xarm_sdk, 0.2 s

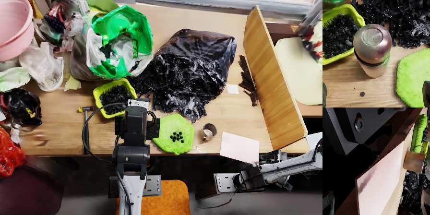R 82 -335 27, 27 83 -48, 12 47 88, 90. L 191 207 219, 74 -4 -67, -6 -100 0, 97. Camera -110 200 854, 48 -10 -87, -4 -99 9
right.set_servo_cartesian([82.2, -334.6, 27.3, 118.8, 1.4, 163.0])
right.set_gripper_position(781)
left.set_servo_cartesian([191.4, 207.4, 218.5, 180.0, -47.8, -3.4])
left.set_gripper_position(842)

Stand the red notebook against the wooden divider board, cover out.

right.set_servo_cartesian([99.5, -318.7, 23.7, 115.5, 0.1, 160.5])
right.set_gripper_position(786)
left.set_servo_cartesian([191.6, 207.6, 218.4, 180.1, -47.8, -3.6])
left.set_gripper_position(847)
